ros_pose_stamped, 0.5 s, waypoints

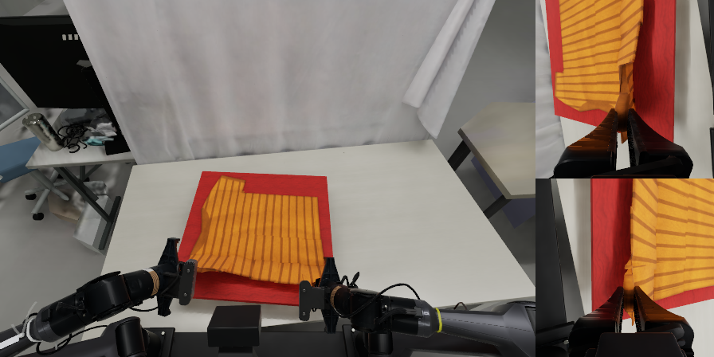R 111 -159 170, 43 25 -87, 90 -6 43, 11. L 139 157 244, 49 -32 -81, -82 13 -55, 11. Camera -100 -50 889, 63 1 -78, -1 -100 -3
right_pose: {position: {x: 0.1114, y: -0.1591, z: 0.1700}, orientation: {x: 0.684, y: 0.682, z: 0.249, w: 0.067}}
right_gripper: {position: 0.0108}
left_pose: {position: {x: 0.1390, y: 0.1575, z: 0.2444}, orientation: {x: -0.592, y: 0.744, z: -0.294, w: 0.099}}
left_gripper: {position: 0.0114}

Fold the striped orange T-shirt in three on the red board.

right_pose: {position: {x: 0.1115, y: -0.1595, z: 0.1697}, orientation: {x: 0.683, y: 0.683, z: 0.249, w: 0.068}}
right_gripper: {position: 0.0355}
left_pose: {position: {x: 0.1549, y: 0.1561, z: 0.1915}, orientation: {x: -0.593, y: 0.743, z: -0.293, w: 0.099}}
left_gripper: {position: 0.0000}
